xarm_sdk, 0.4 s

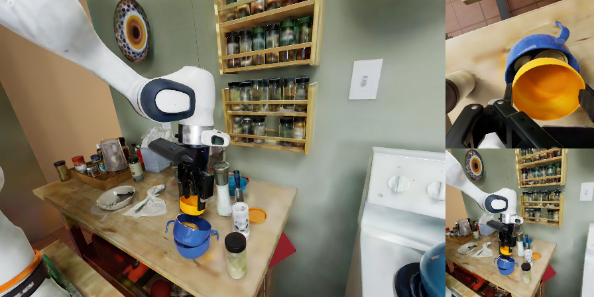R 341 -208 149, -20 5 -98, 30 95 -1, 72. Camera 17 -540 460, 78 53 -34, 53 -84 -8
arm.set_servo_cartesian([340.9, -208.4, 149.1, -179.6, -11.8, 162.5])
arm.set_gripper_position(702)

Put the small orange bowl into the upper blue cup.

arm.set_servo_cartesian([342.9, -204.7, 146.7, -179.9, -11.7, 162.2])
arm.set_gripper_position(316)
